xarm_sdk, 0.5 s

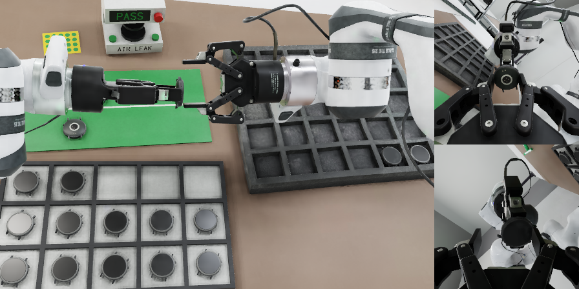R 492 -63 235, -10 99 -1, -72 -8 -69, 70. L 479 -42 224, 4 -100 -5, -69 -6 72, 46. Camera 3 -1 858, 51 -15 -85, -4 -99 15
right.set_servo_cartesian([492.1, -62.7, 235.5, -90.6, 46.6, 5.3])
right.set_gripper_position(676)
left.set_servo_cartesian([479.2, -42.2, 224.3, 94.0, -43.5, -0.4])
left.set_gripper_position(443)

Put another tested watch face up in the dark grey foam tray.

right.set_servo_cartesian([499.3, -61.4, 233.4, -90.0, 45.2, 3.6])
left.set_servo_cartesian([498.1, -46.6, 234.3, 90.1, -45.2, 3.3])
left.set_gripper_position(54)
